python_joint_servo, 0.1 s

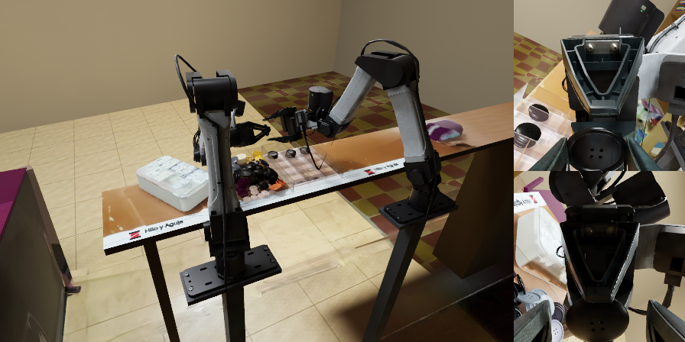R joints 21 119 52 66 -73 -60, 341 25 156, -6 100 0, 50 3 87, 58. L joints -11 115 44 69 76 -29, 345 43 154, 6 -100 0, -87 -5 49, 35. Camera -449 403 578, 77 -33 -55, -39 -92 0
right.servo_j([0.361, 2.077, 0.914, 1.152, -1.269, -1.056])
right.gripper.move(0.058)
left.servo_j([-0.186, 1.999, 0.769, 1.213, 1.330, -0.500])
left.gripper.move(0.035)

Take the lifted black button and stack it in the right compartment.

right.servo_j([0.361, 2.077, 0.911, 1.150, -1.248, -1.056])
left.gripper.move(0.025)
